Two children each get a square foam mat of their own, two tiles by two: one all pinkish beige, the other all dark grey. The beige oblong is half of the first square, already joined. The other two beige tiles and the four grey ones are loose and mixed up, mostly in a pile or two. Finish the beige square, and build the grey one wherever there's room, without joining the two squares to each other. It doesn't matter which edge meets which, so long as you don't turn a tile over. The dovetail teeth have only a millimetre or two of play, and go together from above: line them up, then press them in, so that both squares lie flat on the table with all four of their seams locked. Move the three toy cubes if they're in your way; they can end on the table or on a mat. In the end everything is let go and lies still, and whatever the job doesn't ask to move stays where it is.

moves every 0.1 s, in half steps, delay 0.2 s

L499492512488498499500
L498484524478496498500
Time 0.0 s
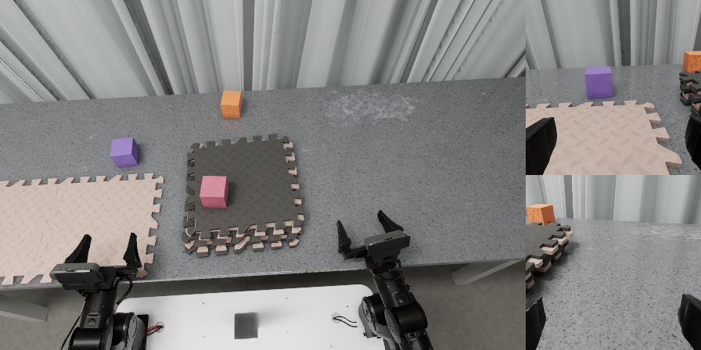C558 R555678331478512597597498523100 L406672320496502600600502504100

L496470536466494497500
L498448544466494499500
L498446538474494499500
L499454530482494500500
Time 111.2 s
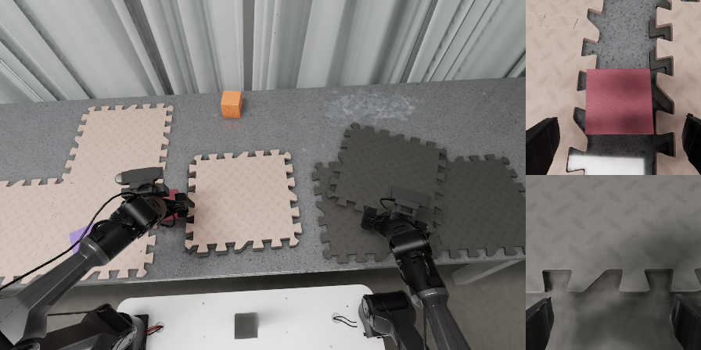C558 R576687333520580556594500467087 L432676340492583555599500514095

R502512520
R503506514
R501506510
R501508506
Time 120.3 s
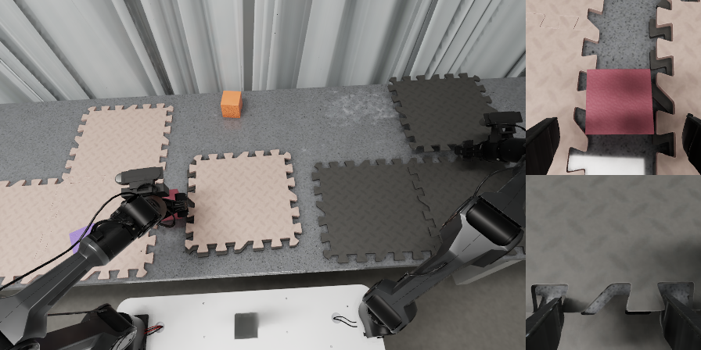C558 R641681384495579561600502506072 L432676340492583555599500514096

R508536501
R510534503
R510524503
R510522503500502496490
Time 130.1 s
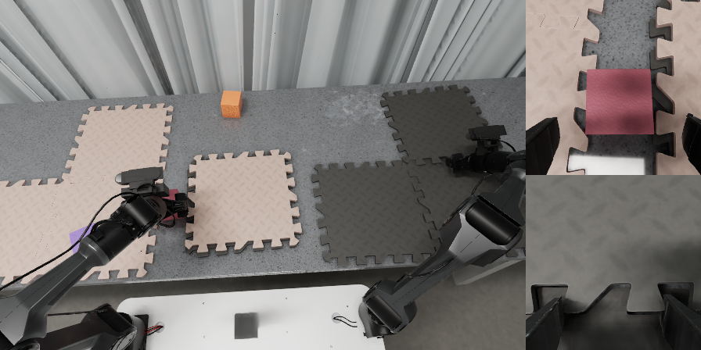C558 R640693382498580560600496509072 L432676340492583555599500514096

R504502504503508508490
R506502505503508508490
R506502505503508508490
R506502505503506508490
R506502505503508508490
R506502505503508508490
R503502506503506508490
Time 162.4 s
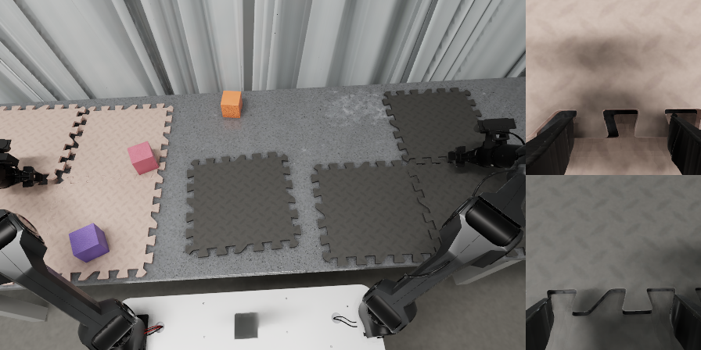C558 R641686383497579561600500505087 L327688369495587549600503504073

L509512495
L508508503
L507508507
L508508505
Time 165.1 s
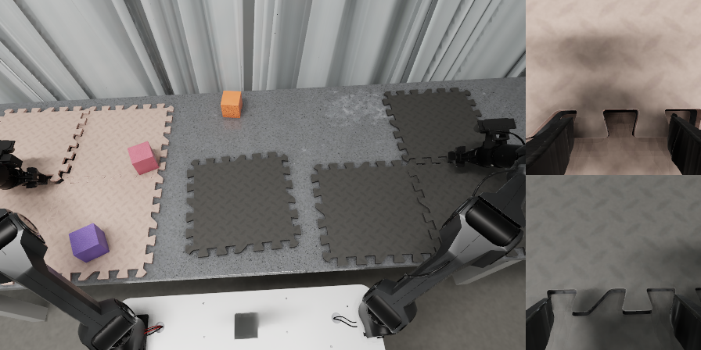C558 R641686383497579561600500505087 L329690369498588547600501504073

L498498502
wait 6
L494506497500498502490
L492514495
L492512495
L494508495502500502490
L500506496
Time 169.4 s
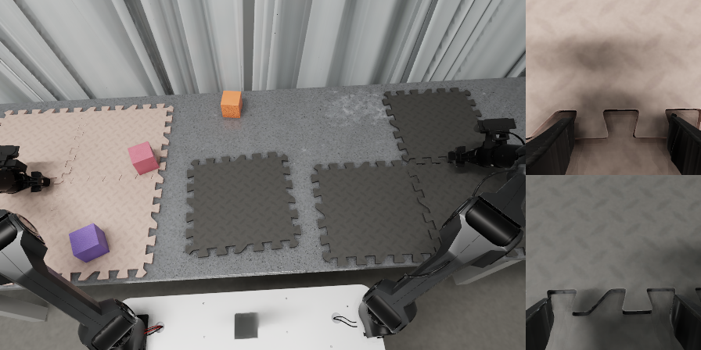C558 R641686383497579561600500505087 L329694368497587549600501504072

L498488500496498500490
L496476500490498499490
L492482497492498501490
L490492495496500502490
L496502498
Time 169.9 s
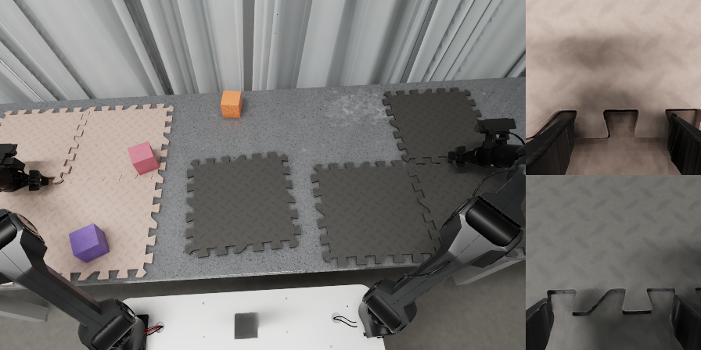C558 R641686383497579561600500505087 L328692368497588548600501504072

L498504498500498502490
L504504500
L508506499502496502490
L508506499502496502490
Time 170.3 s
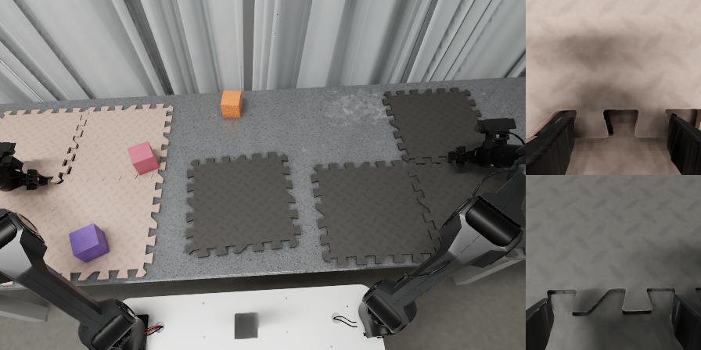C558 R641686383497579561600500505087 L328692368497588547600501504072

L510504499502496502490
L506500501
L502500502
L496500502
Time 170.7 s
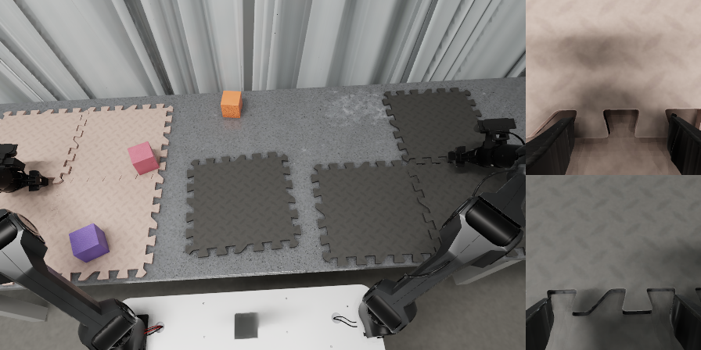C558 R641686383497579561600500505087 L329693368497588547600501505072

L492500499502500502490
L492500499
L492500499
L496502500
L498502500
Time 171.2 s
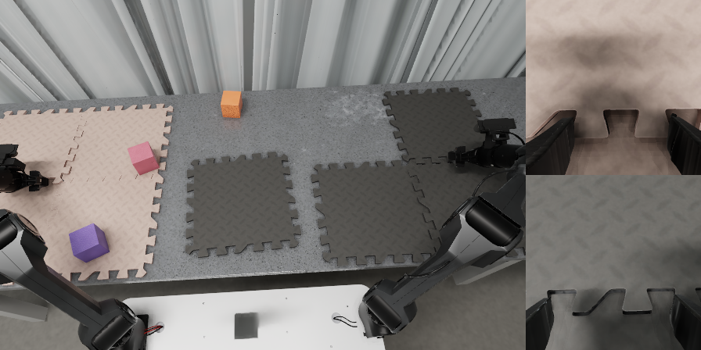C558 R641686383497579561600500505087 L329693368497588547600501504072

L502502500
L506502501502496502490
L508502503
L504502502
L500500502
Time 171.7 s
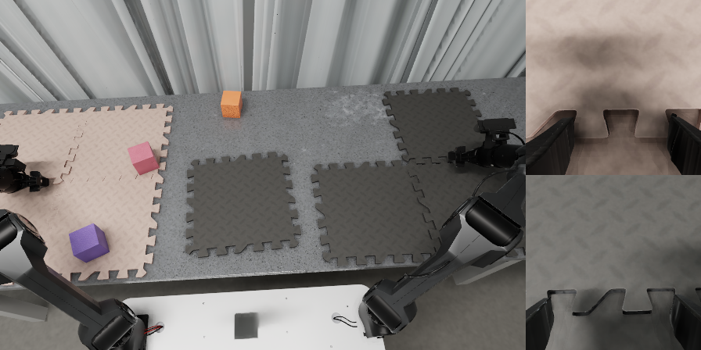C558 R641686383497579561600500505087 L329693368497588548600501505072

L496500502502498500490
L494500501
L492500501
L496500502
L500500502
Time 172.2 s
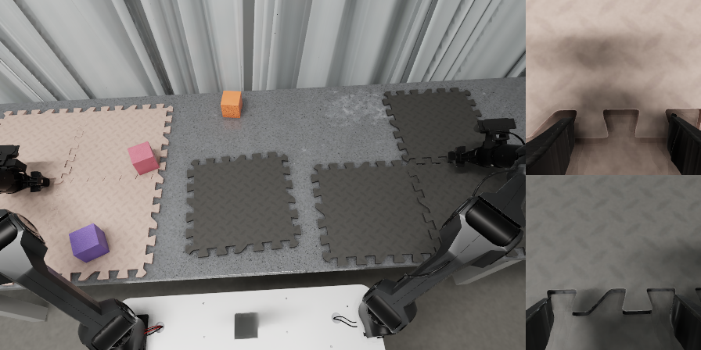C558 R641686383497579561600500505087 L329694368497588548600501505072

hold
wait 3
L498500500500498500516
L498500500500498500516
L498500500500498500512
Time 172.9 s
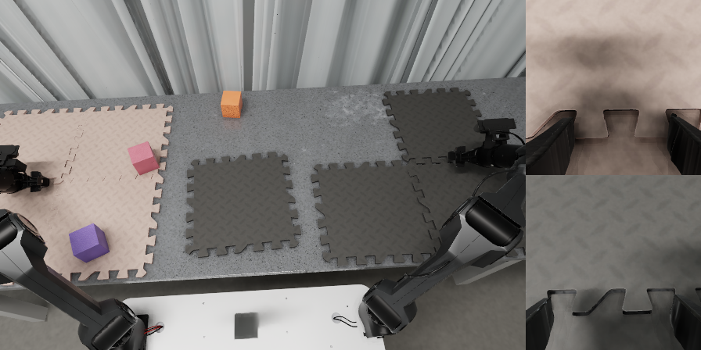C558 R641686383497579561600500505087 L329694368497588548600501505075

hold
hold
hold
hold
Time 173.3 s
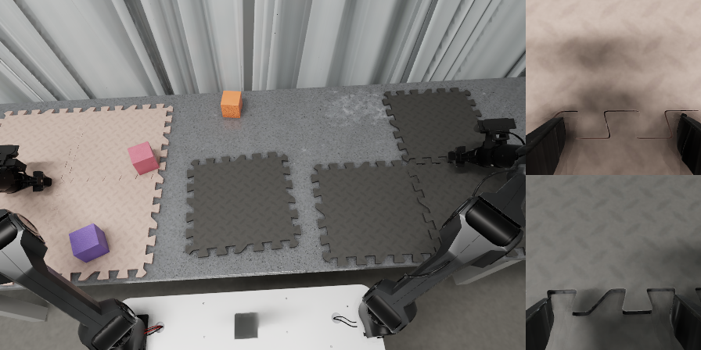C558 R641686383497579561600500505087 L329694368496587548600502505087

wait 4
R487498505498496500500
R475498508498492500500
R450494515498486500500
R428492517496480500500
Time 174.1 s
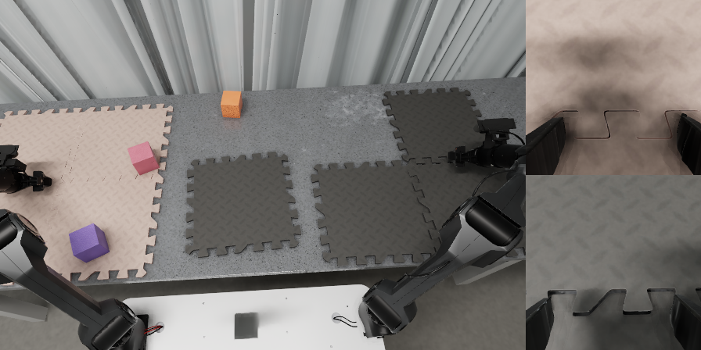C558 R640686383497579561600500506087 L329694368496587548600501506087

R414492517496476500500 L500486500
R410494515494474499500 L502470498
R410496511494474499500 L512454485504496500500
R411498507494472499500 L523442474506492501500
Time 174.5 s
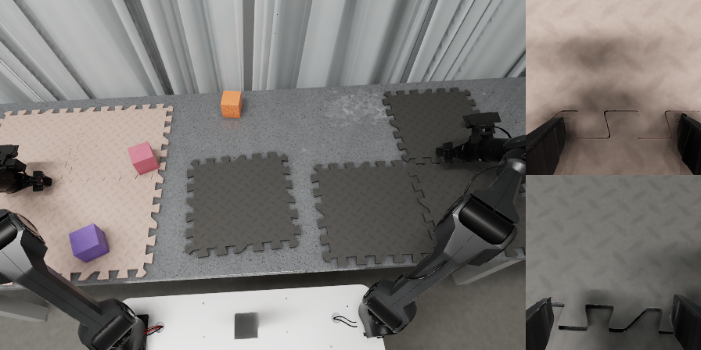C558 R630684387491579560599500514087 L329693368496587548600501506087

R411500503494472497500 L529444467508490501500
R411500501494472497500 L529456467508488499500
R410502499494472497500 L527468467508488499500
R410504497494470497500 L525472470508486499500
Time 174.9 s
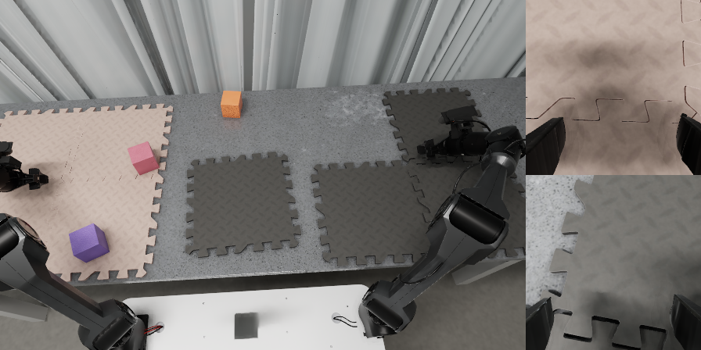C558 R616683389484580557596500527087 L332685365494586550600501509087

R410506493492470497500 L525474470510486501500
R410506491492470497500 L525474472510486501500
R411508487492470497500 L523476472510486501500
R411510485492470497500 L523478472510486499500
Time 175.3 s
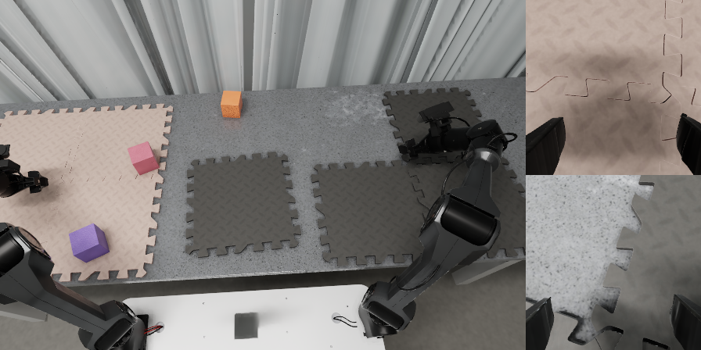C558 R600682390476581553591500542087 L338680358490584553599502517087

R411512481492470497500 L523482470510486499500
R412512477492470499500 L523484470510484501500
R412514473492470497500 L523486472508484501500
R414514471492470497500 L521486472508484501500
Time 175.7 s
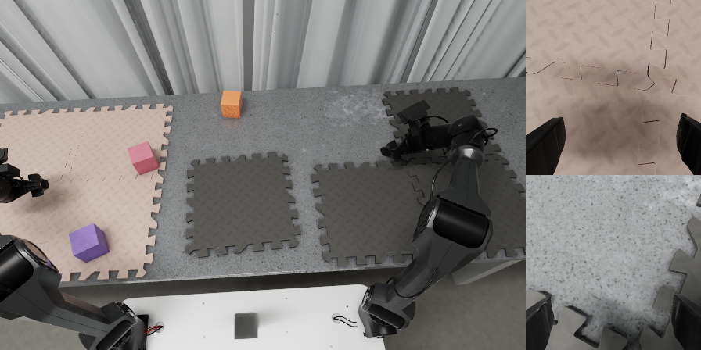C558 R586681389470582548584499554087 L343675353485582556597501523087

R415516469492468497500 L521488472508486501500
R417516466492468497500 L521490470508486501500
R417518462490468497500 L519492470506486503500
R418518460490468497500 L519494472506486503500
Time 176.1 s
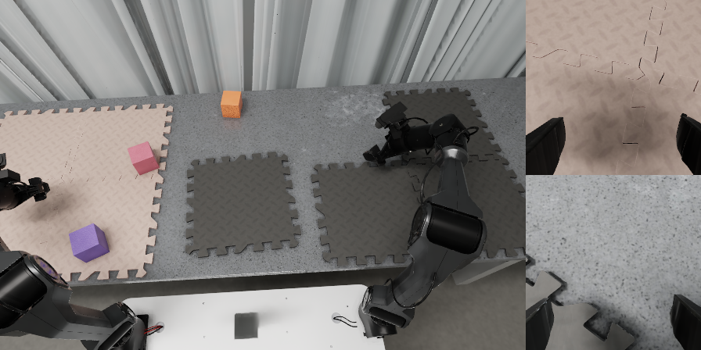C558 R573681385464583542575499566087 L347671347480579559595501531087

R420520456490466497500 L519494472506484503500
R420522452490466497500 L519496472506486503500
R423522448490466495500 L519496472506486503500
R425522446490466495500 L517498474504486502500
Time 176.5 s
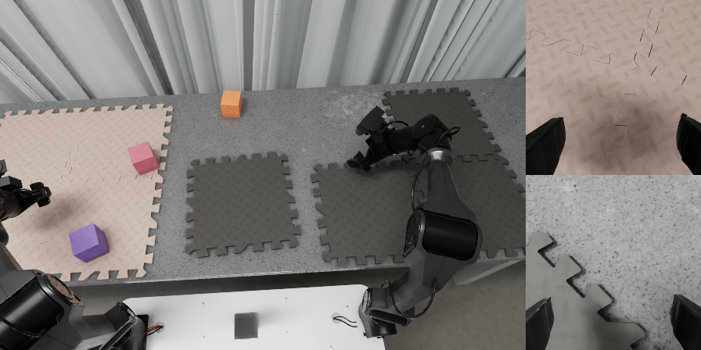C558 R561681381460584536565499576087 L352668342475576560592500538087

R427524442490466495500 L517498474504486504500
R430526441490466495500 L515500473504486504500
R432526437488464495500 L515500473504486504500
R434526435488464495500 L513500475504486504500
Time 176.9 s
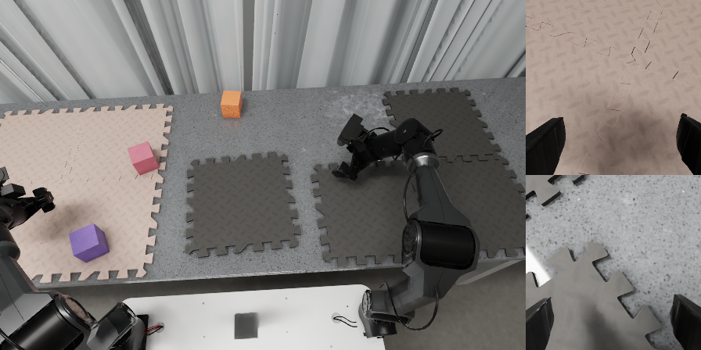C558 R549681374456585529552498585087 L357665336470573561589499545087

R439528430488464495500 L513502475504486504500
R441530428489464493500 L513502475504486504500
R445532424489462493500 L511504475503486506500
R447534422489462493500 L511504475501486506500
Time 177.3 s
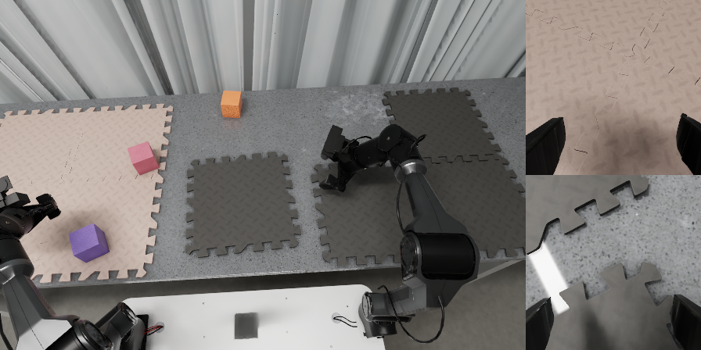C558 R538682365453586521537497593087 L362662330464570562586498552087

R452536421489462493500 L509506475501486506500
R454538419489462493500 L508506477501486506500
R472534441489472493500 L499510488497490506500
R478534443489474493500 L497512492495492506500
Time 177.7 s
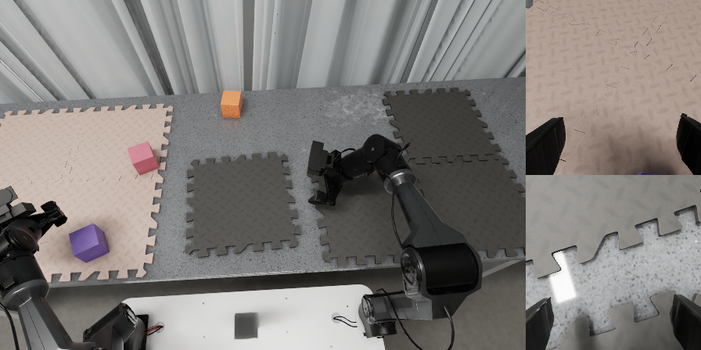C558 R527683354452587512517496598087 L368660323457565562581497559087

R482534444489474493500 L495512493495492506500
R482536442489474493500 L495514493495494506500
R488532457489480493500 L490514501494496503500
R492530461489482493500 L488514503491498505500
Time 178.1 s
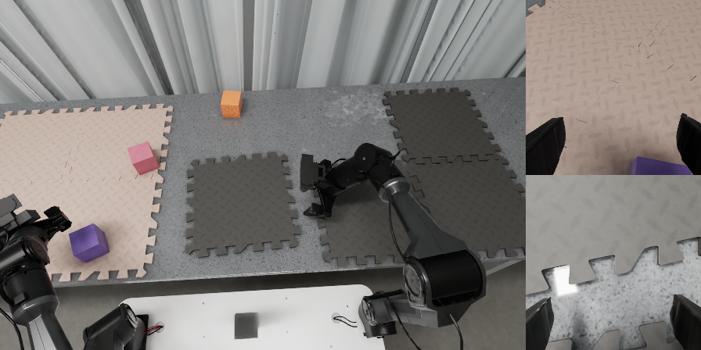C558 R523684348453588507507496600087 L371659320453563562578496563087

R496530463489482493500 L487514505491498505500
R496532461489482493500 L487516505489498505500
R498532464487484493500 L485516505489498505500
R499532466487486493500 L485516507489498505500
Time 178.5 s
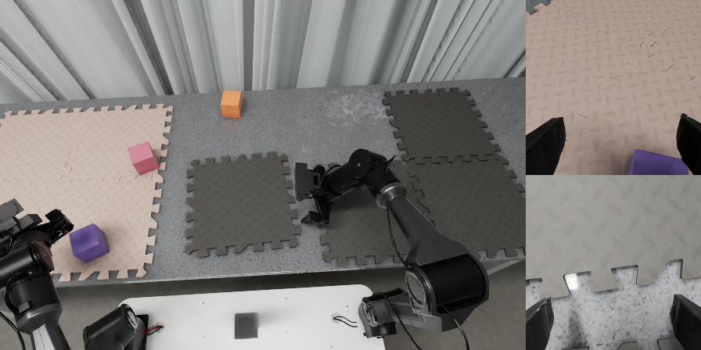C558 R521685343453588504500495600087 L372659318452562562576495565087

R499532468487486493500 L485514507489498507500
R499530468489486493500 L485514507489498507500
R501530470489486493500 L483514506489500507500
R503528474489488493500 L483514510489500507500
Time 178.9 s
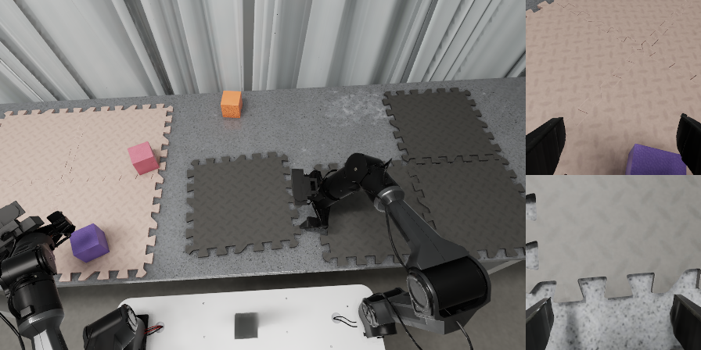C558 R519686340454589502495495600087 L373659317450562561575495566087

R506528480489490493500 L481514512489502507500
R506526484489492493500 L480514514487502505500
R508526485487494493500 L479514514487502507500
R508528485487494493500 L480514516487502507500
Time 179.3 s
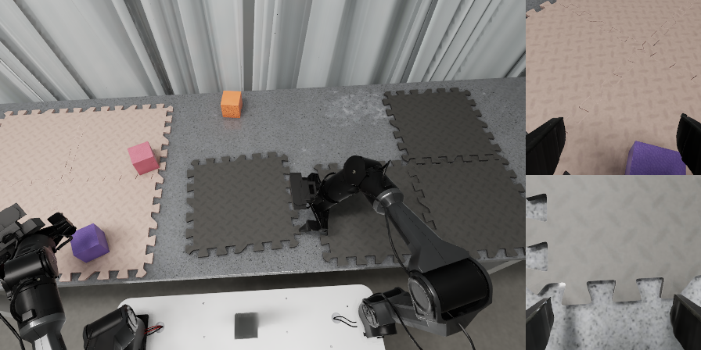C558 R519686338454589501492495600087 L374659316450561561574494567087

R508526485486494495500 L482510514489502505500
R505524486488494495500 L487506513494500503500
R503518490490496497500 L491502509
R503510494494498497500 L495498506
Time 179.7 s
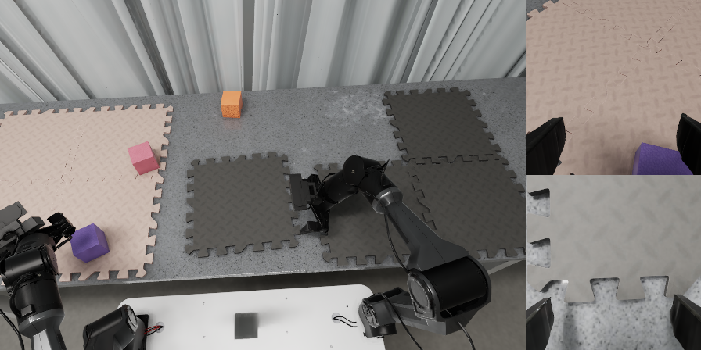C558 R519688337455589498491497600087 L372660317449563559575499567087

R500506496 L498496502
hold
hold
hold
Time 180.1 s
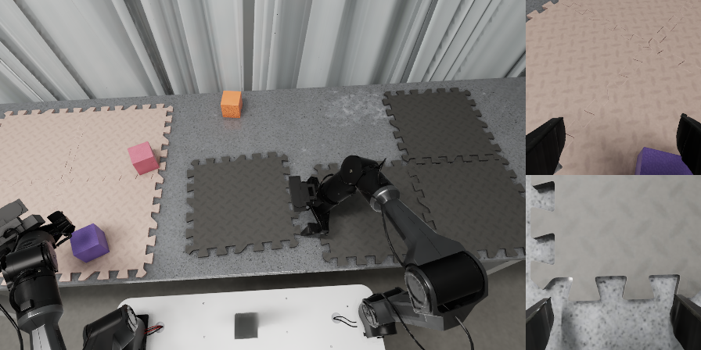C558 R519690337456590495490501599087 L371660318448563558575500566087

hold
R494506499
R488512499
R486516501502500502500
R489512505
R491510509
R493510509
R493514507
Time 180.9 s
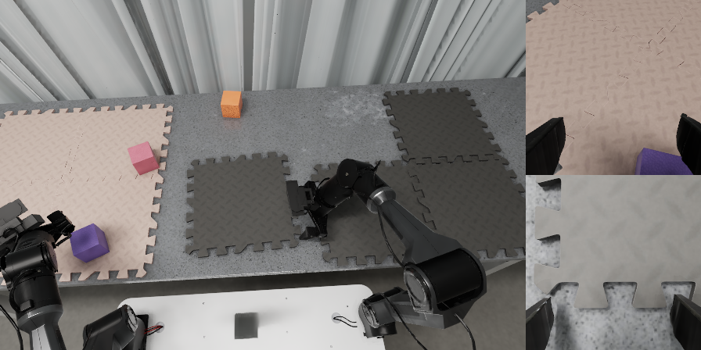C558 R518692335457590493488502599087 L371660318448563558575500566087

R493514507
R493508507
R493500507
R493498507
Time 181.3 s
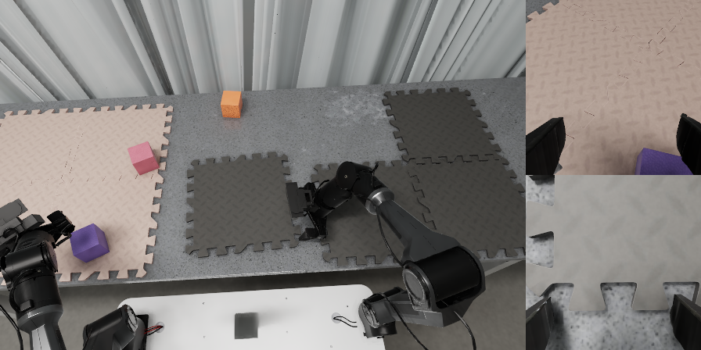C558 R518695335457590493488502599087 L371660318448563558575500566087

R493496507
R495496506
R498498504
hold
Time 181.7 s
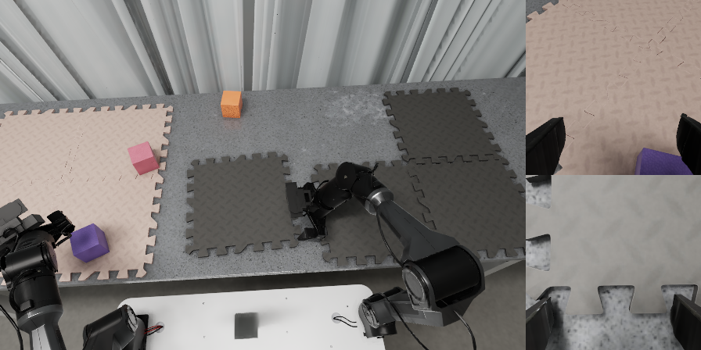C558 R518695336456590495489501599087 L371660318448563558575500566087

hold
R500500500500500500474
R500500500500500500474
R500500500500500500485
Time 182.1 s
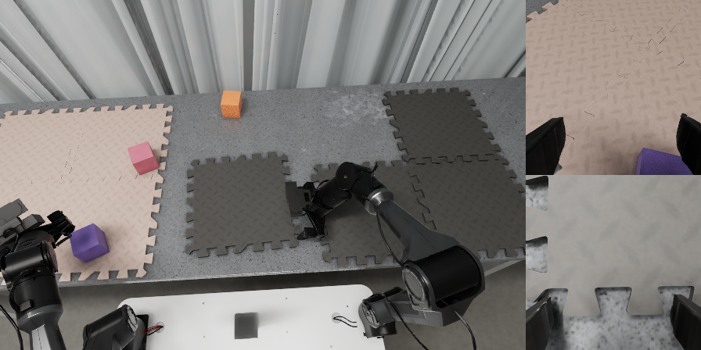C558 R517695336456590495489500599077 L371660318448563558575500566087

R500500500500500500490
R500500500500500500490
R500500500500500500490
R500492500
R500482500
R500470500
R500458500
R502464500
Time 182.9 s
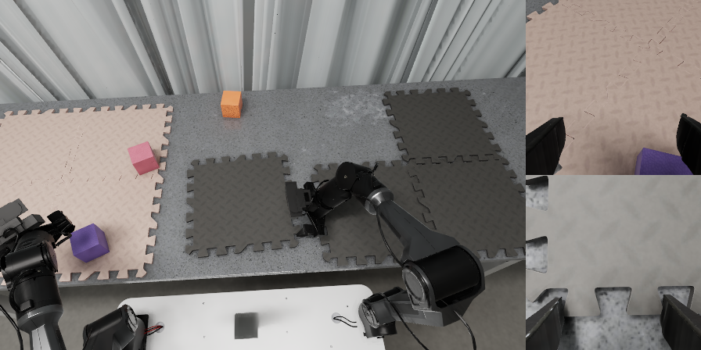C558 R517694336456590495489501599072 L371660318448563558575500566087

R504474500
R504484500
R504486502
R504488502
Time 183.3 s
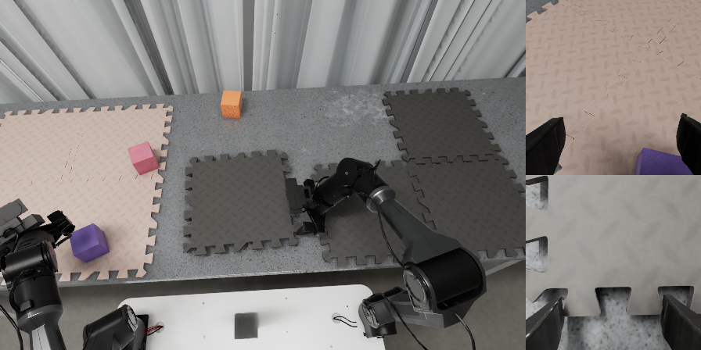C558 R517691336456589494489502599072 L371660318448563558575500566087

R504488502
R504490502
R502494502
hold
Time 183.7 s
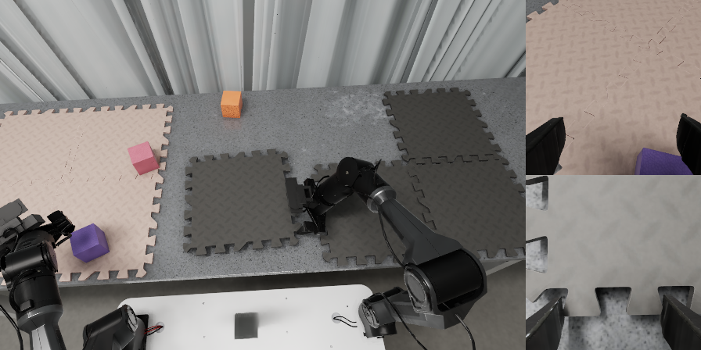C558 R517690336456590494489501599072 L371660318448563558575500566087

hold
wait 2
R503486510499510506490
R506474521499520512490
R507462531500532516490
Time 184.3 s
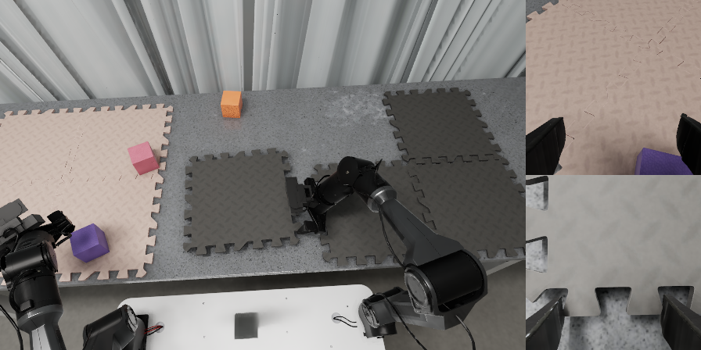C558 R518690336456590495489501599072 L371660318448563558575500566087

R504456537500538520490
R504456543500542522490
R505458547502546520490
R507462549504548519490
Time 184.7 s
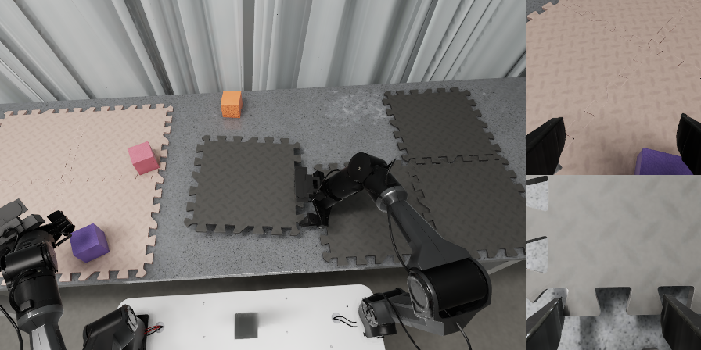C558 R520684341449586503508501600072 L371660318448563558575500566087

R511466555504550517490
R514470558505550515490
R516476558505550513490
R518478560507552509490
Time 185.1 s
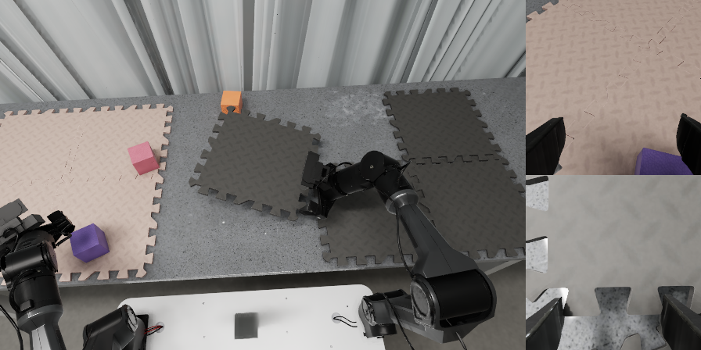C558 R522680346446583515529501596072 L371660318448563558575500566087

R522480562507552507490
R526484563508552505490
R528486563508552503490
R530486563508552501490
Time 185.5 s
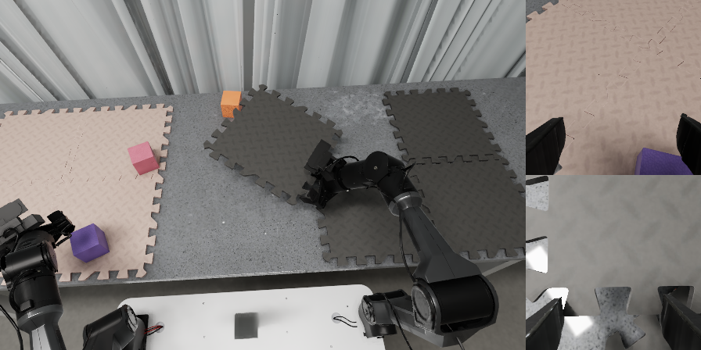C558 R526677354450581530556504583072 L371660318448563558575500566087

R532484563508552499490
R534484566510550499490
R535486568510550497490
R537492570508550497490
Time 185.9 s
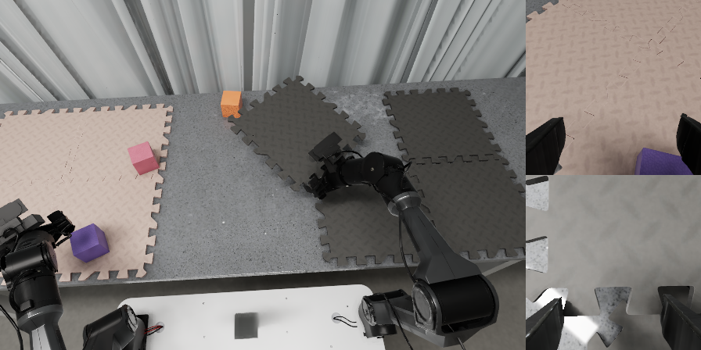C558 R531677360461583540576504565072 L371660318448563558575500566087

R537496570507548495490
R539498570507548495490
R539500570505546492490
R538502566505542492490
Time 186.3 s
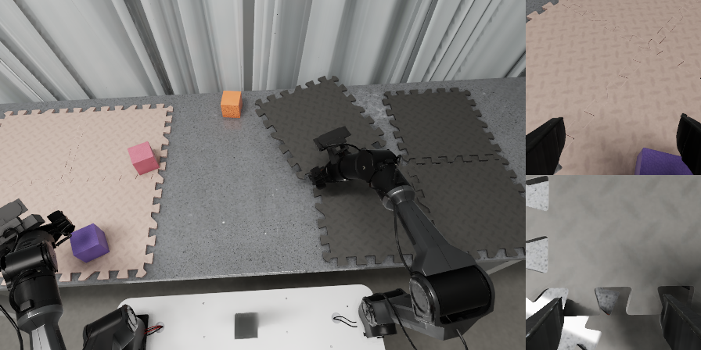C558 R537679366475586544591505541072 L371660318448563558575500566087

R534502560505534492490
R529502551505526492490
R524500545505520492490
R518496540507514493490
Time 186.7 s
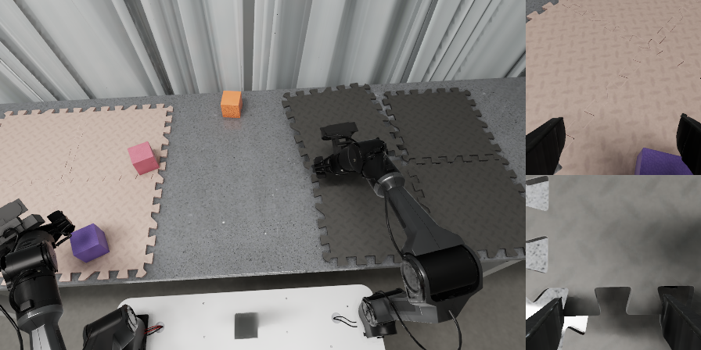C558 R542683371487589543598504521072 L371660318448563558575500566087

R517492536509510493490
R517492534509508493490
R517492534509508493490
R519492536509508493490
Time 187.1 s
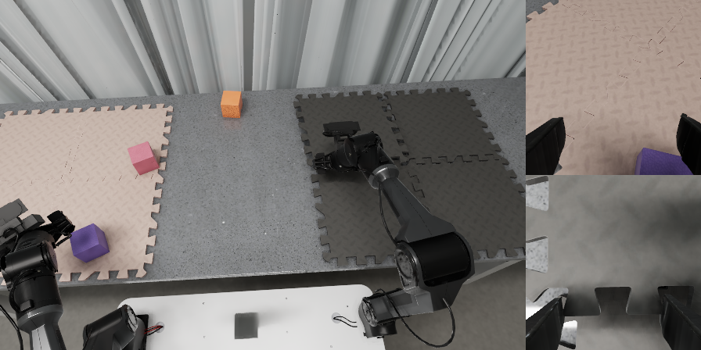C558 R544685373492591540599504510072 L371660318448563558575500566087

R519490534509506493490
R515486530511502493490
R514486525511500493490
R514486521513498493490
